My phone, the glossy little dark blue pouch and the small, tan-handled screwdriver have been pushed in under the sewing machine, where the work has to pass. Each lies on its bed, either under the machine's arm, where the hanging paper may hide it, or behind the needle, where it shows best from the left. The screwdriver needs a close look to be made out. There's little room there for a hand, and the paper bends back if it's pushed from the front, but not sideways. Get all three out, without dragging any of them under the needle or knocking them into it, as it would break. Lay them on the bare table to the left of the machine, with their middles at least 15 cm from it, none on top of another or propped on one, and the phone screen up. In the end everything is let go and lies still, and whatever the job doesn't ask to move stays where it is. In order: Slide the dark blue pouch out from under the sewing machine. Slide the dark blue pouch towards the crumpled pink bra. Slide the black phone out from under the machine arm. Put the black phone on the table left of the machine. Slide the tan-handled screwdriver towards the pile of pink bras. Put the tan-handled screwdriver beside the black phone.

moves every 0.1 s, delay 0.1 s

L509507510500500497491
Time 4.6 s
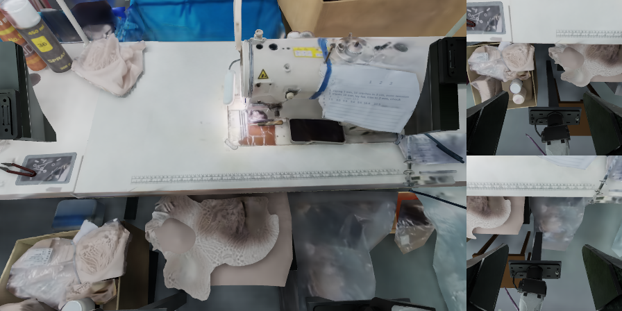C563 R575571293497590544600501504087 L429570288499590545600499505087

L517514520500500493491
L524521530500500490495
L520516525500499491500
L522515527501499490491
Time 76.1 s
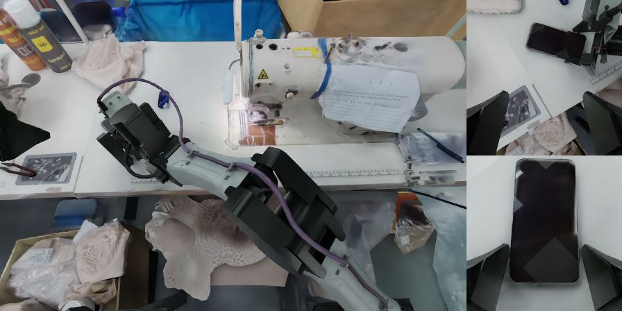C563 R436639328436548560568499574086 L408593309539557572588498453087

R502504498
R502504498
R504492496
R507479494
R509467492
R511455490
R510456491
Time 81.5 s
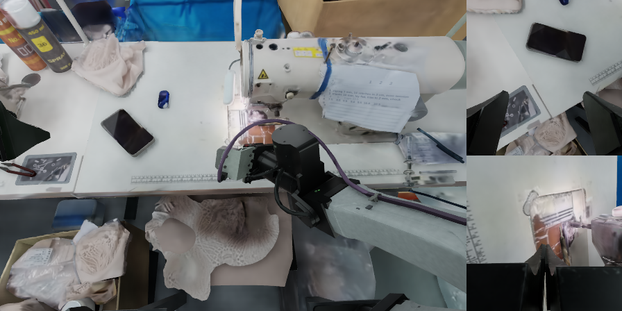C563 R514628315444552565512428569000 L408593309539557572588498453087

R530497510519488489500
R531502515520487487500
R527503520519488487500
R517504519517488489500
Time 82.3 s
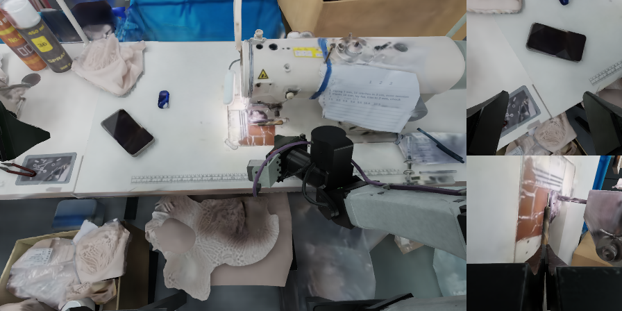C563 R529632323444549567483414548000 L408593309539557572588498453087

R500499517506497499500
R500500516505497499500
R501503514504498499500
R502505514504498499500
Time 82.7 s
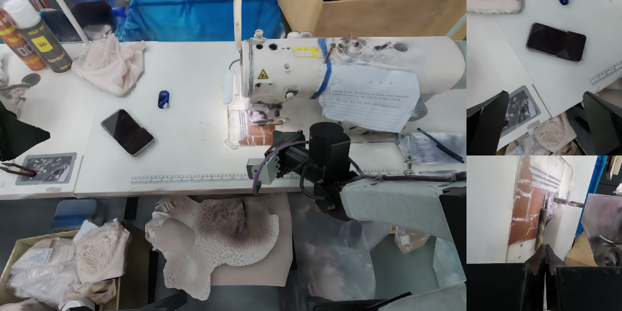C563 R528632327444547568479413544000 L408593309539557572588498453087

R502504512503498499500
R502503510
R502502507
R502503505
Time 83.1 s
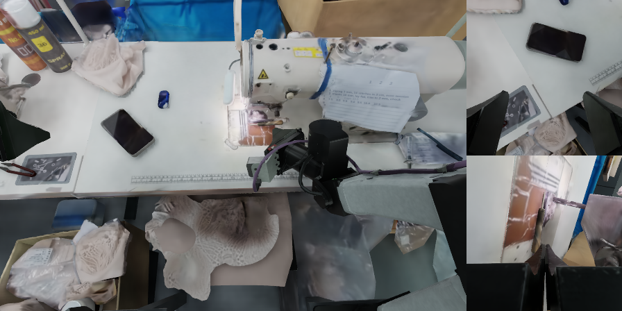C563 R528633329444547568476412541000 L408593309539557572588498453087

R502504504
R502504504
R502503504
R501501503
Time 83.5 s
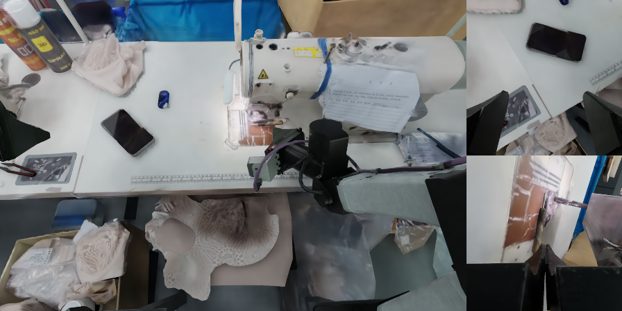C563 R529634330443547568476412541000 L408593309539557572588498453087

R500499502
hold
hold
hold
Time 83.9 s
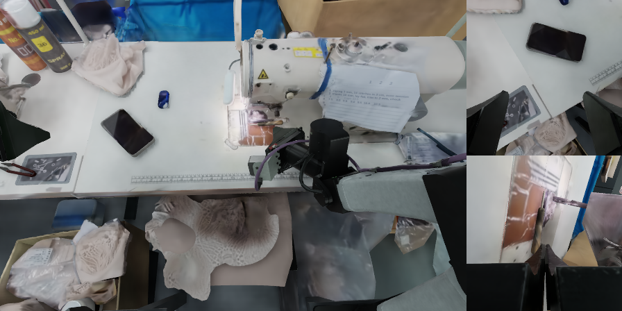C563 R529633330443546568477411540000 L408593309539557572588498453087

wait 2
R500503509
R499505518
R499506522
R499507520
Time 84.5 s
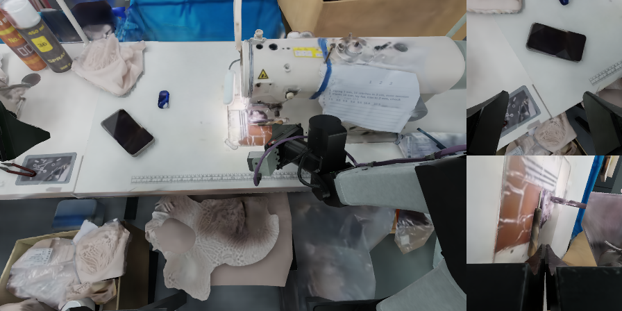C563 R529634334443545568477411540000 L408593309539557572588498453087

R499507516
R500508514
R500509512
R501511509497500499500
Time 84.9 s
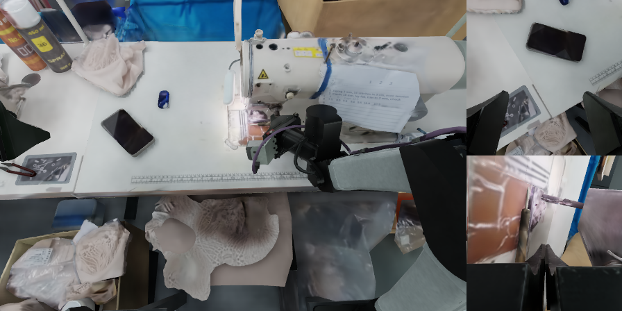C563 R528634342443543570478410538000 L408593309539557572588498453087

R500512504496500499500
R501514501496500499500
R501515500496500499500
R501514500496500499500
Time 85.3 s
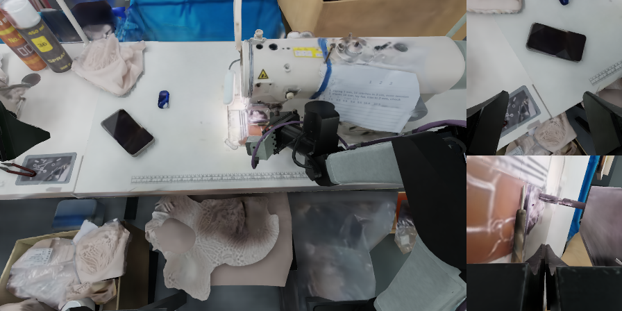C563 R528635344443543570478410538000 L408593309539557572588498453087

R501514499497500499500
R500512499
R500513499
R500509500
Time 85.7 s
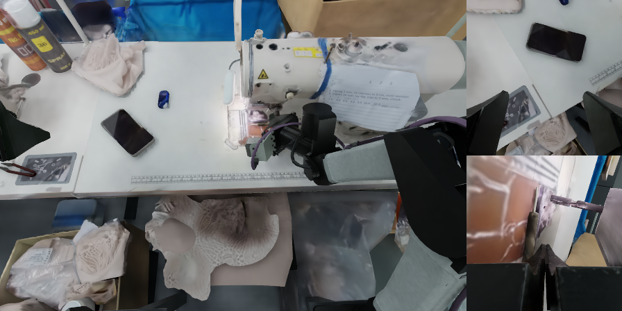C563 R528639345443545569478411540000 L408593309539557572588498453087

R500504500
R501502499
R501502499
R501503499
R500503499
R500503499
R500502499
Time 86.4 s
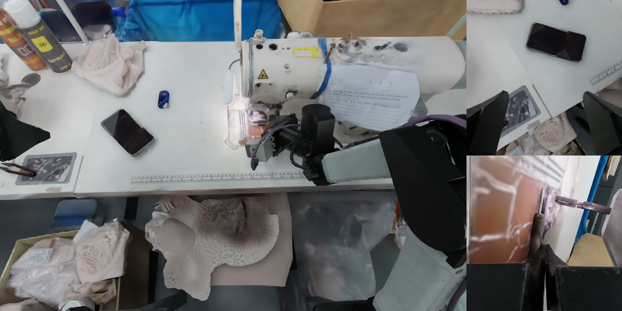C563 R528640345443545569477411540000 L408593309539557572588498453087

R500502499
R500502498
R500502499
R500502499
R500502499
R500502499
R500504495
R500505491
R501506485
R502507480
R504508474
R505508469497501500500
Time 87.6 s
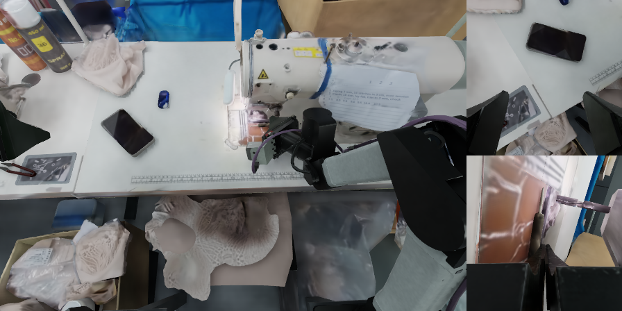C563 R529640343443543570477410537000 L408593309539557572588498453087

R505508464495501500500
R505509461494501500500
R504509460493501500500
R503509459493501500500
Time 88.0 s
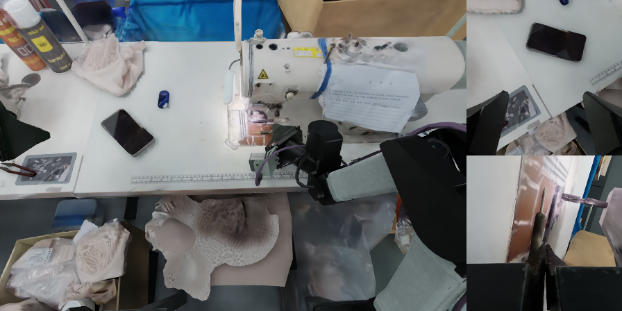C563 R530640336442541571477409535000 L408593309539557572588498453087

R502508461493502500500
R502508463493502500500
R503507469493503499500
R504507472494503499500
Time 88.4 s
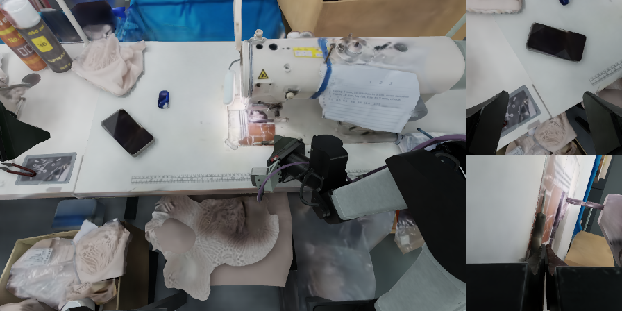C563 R530640327441541570477409535000 L408593309539557572588498453087

R504488480494503499500
R504469486494503500500
R503470491495503500500
R503481493496503500500
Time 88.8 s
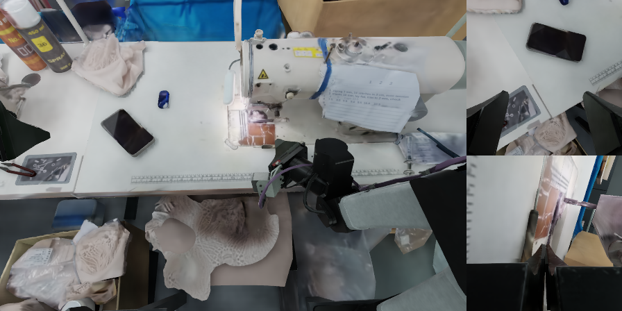C563 R530634323441543569477410536000 L408593309539557572588498453087

R502501494494503499500
R502505495494503499500
R502499498497503500500
R501496499499503500500
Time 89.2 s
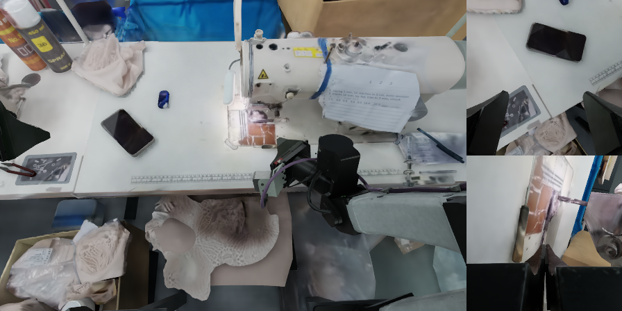C563 R531633321442545567476411539000 L408593309539557572588498453087

R500493500
R500492501
R500492502
R501496501
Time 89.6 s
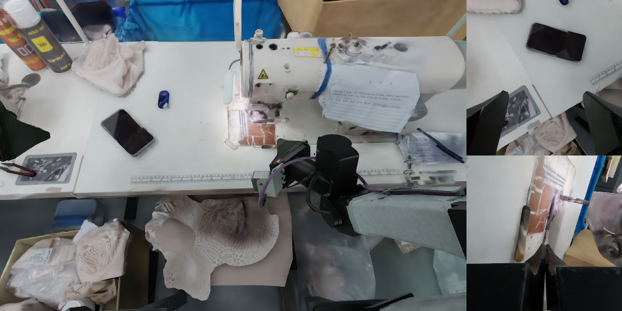C563 R531633321443546568477412541000 L408593309539557572588498453087

hold
hold
hold
R500499499495500507500
R500499499489500513500
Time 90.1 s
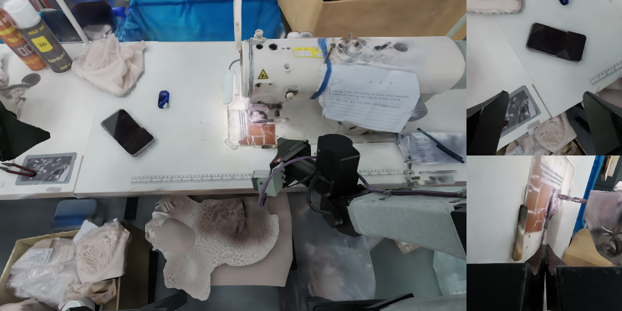C563 R531632321443546568478411541000 L408593309539557572588498453087

R500499498485500518500
R499498497482500521500
R497500494480499523500
R496501492479498524500
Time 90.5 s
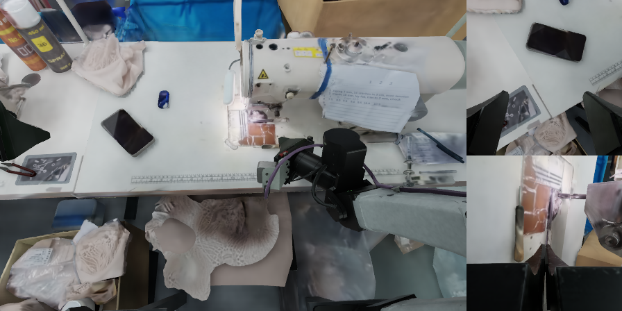C563 R531631321439545565492415551000 L408593309539557572588498453087

R495501492479497524514
R495501492479497524505
R494502492479497524505
R495504491478497524500
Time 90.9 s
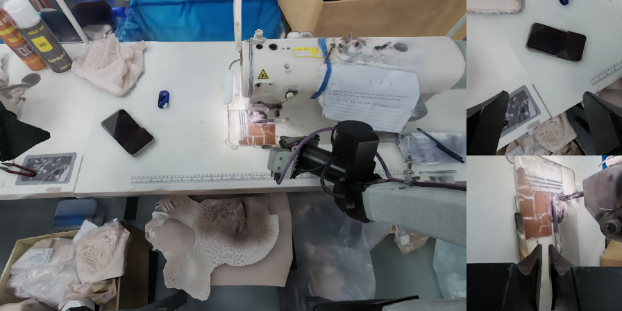C563 R532630321430540559511425565005 L408593309539557572588498453087

R495507491477497525509
R495510491476496525508
R495512492477496525519
R495509495479496525515
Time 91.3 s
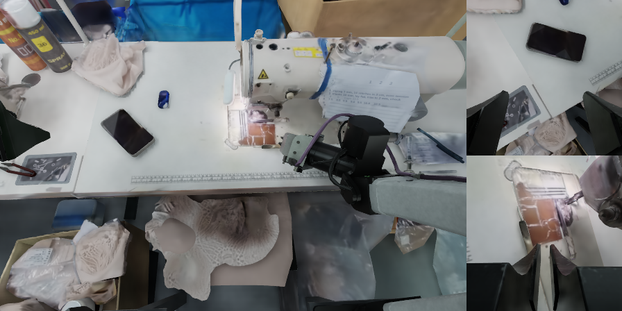C563 R532630320423534553528443577014 L408593309539557572588498453087

R496506497480497525527
R496504498481497525519
R497503498481497525529
R497503498482497525519
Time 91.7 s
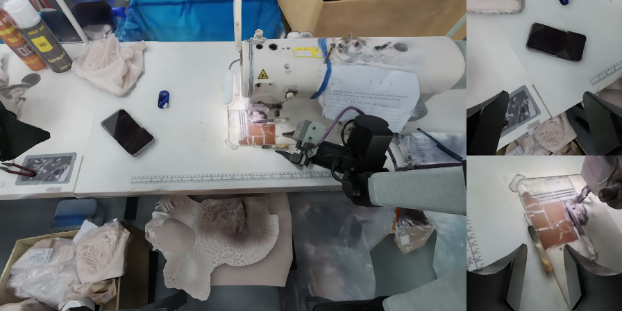C563 R531631320416525549540467586047 L408593309539557572588498453087

R497502497487496518511
R498500497493496511500
R498499496497496506500
R500502497499497504500
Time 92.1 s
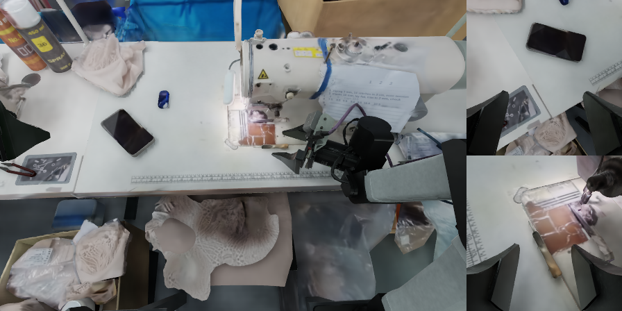C563 R531631320413517546544484588061 L408593309539557572588498453087

R500505497499497503500
R501506497499497502500
R501507497
R501505498
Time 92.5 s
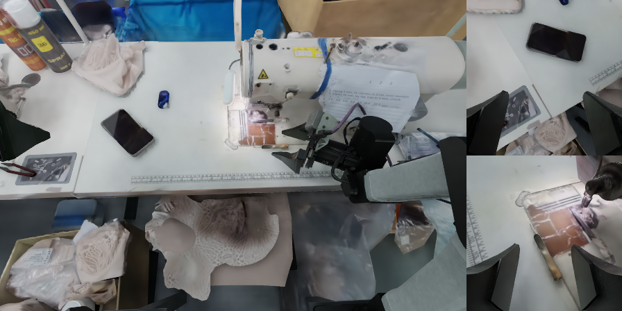C563 R530631320412515545543486589061 L408593309539557572588498453087

R500503499
hold
hold
hold
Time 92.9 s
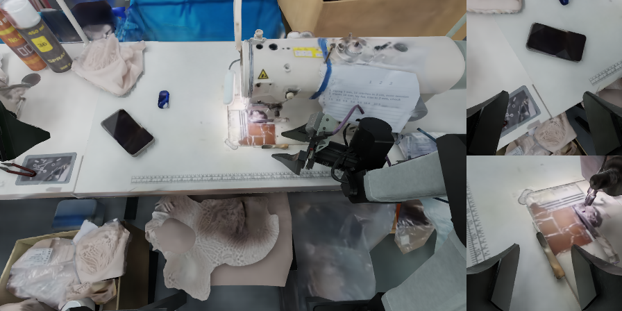C563 R530632319411515543542487590061 L408593309539557572588498453087

hold
R502506502498500500500
R503510504497500501500
R504512504496500501500
R503511502495500502500
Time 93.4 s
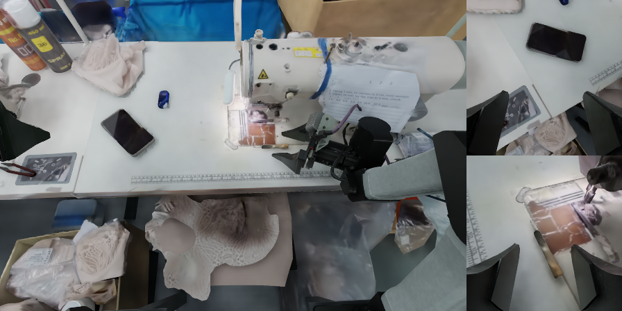C563 R531634320411515543542488590061 L408593309539557572588498453087

R501508501495500503500
R499508501494500504500
R499505500495500503500
R499505500495500503500
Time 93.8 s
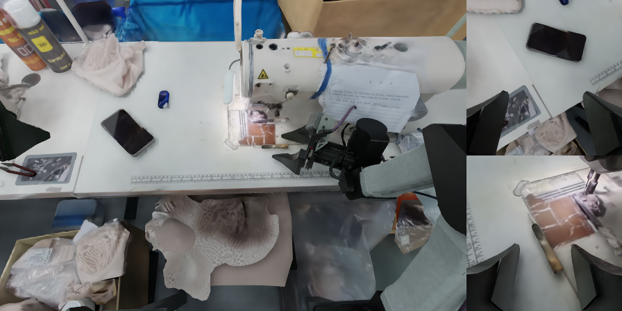C563 R532637321411515543542494590061 L408593309539557572588498453087

R500504500495500504500
R500505500495500503500
R500503499496500502500
R500502499
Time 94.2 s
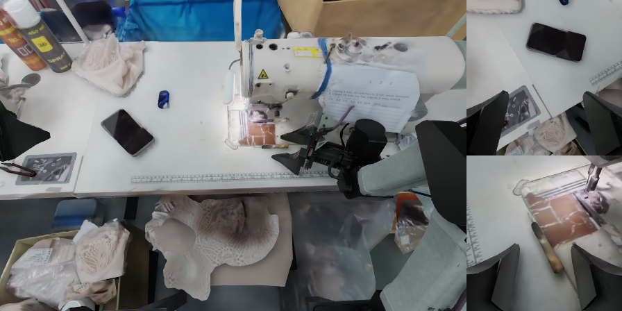C563 R531638321410514542542498591061 L408593309539557572588498453087

R500502499
R500502499
R500502498
R500502498
R500502498
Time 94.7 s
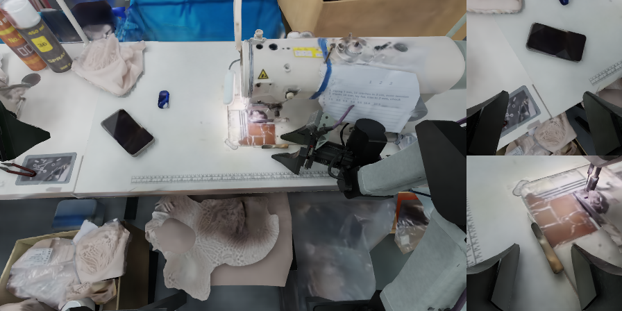C563 R531638322410514542542499591061 L408593309539557572588498453087

R500502498
R500502498
R500502498
R500502498
R500502499
R500502498
R500502499499500500460
R500502499499500500460
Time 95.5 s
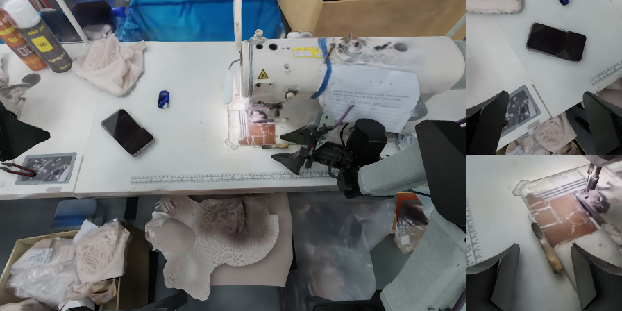C563 R531638321410514542542499591053 L408593309539557572588498453087

R500502499499500500460
R500501499499500500477
R500501499499500500486
R500501499500500500490
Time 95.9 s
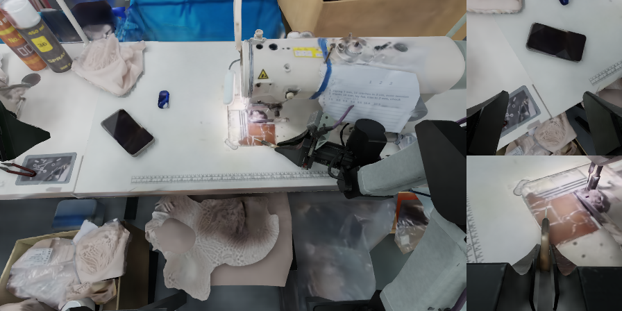C563 R531638321410514542542500591011 L408593309539557572588498453087

R500501499500500500490
R500501499500500500490
R500492495
R500483491
R487478487500501500490
R473473486500502500490
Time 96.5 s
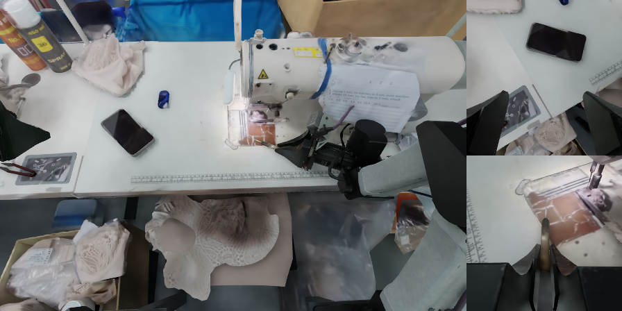C563 R531638320410515542542502591011 L408593309539557572588498453087

R464470491503503500490
R456471497505504500490
R457473504506506500490
R459472509508508500490
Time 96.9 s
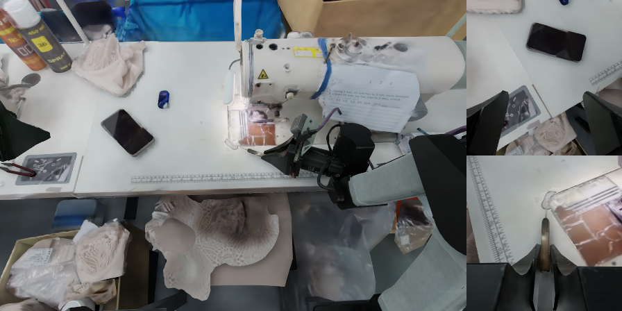C563 R520636314410518539541507591011 L408593309539557572588498453087

R459471514509509501490
R458469518511510502490
R457468523512510502490
R456467529512510503490
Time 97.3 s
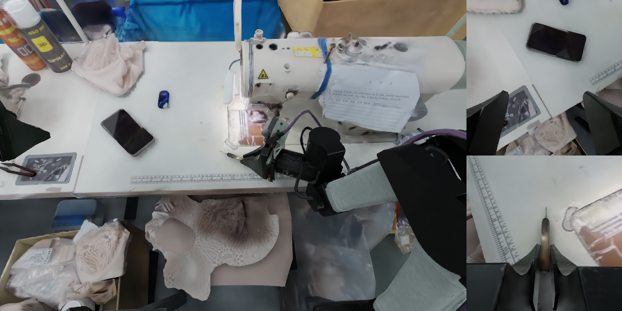C563 R506636312411522541543508590011 L408593309539557572588498453087

R456469531512510503490
R457477529509510503490
R458485528506510502490
R458488528505509502490
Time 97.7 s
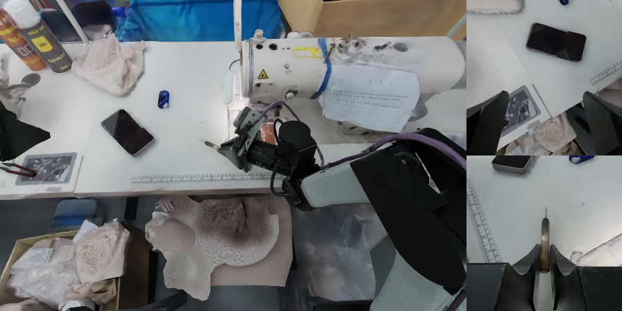C563 R492632317413518545546502589011 L408593309539557572588498453087

R459488529504509502490
R459489529504509502490
R458490528503509502490
R458491528503509502490
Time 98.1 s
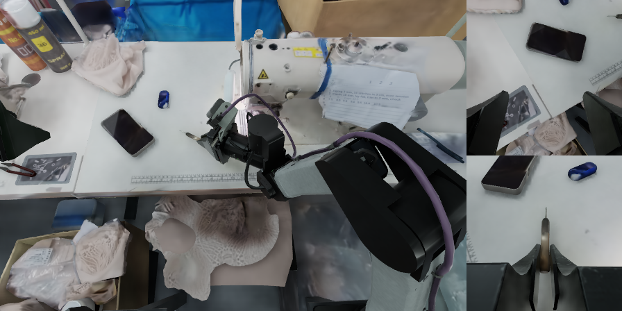C563 R479632324415518549550501587011 L408593309539557572588498453087

R458492527503508502490
R458494526503508502490
R461494524503508502490
R474493517503507502490
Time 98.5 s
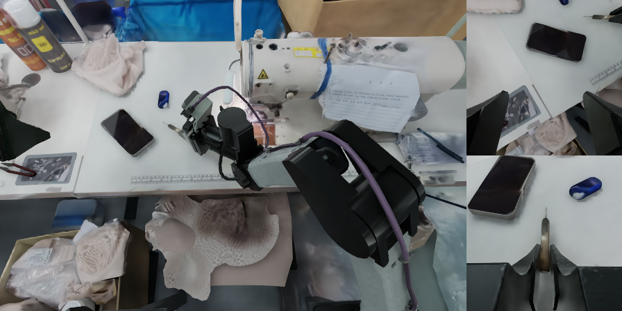C563 R466634331417518552553501585011 L408593309539557572588498453087

R478494515503505502490
R481495514504505502490
R478495515504504503490
R478495511504503503490
